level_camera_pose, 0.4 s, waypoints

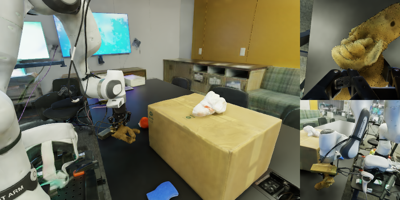R -188 452 759, -2 100 1, 79 1 61, 42. Camera 560, -1 35 94, 100 4 0
R453613440498600501579501561042

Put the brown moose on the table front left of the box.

R453625450500600500582500557005
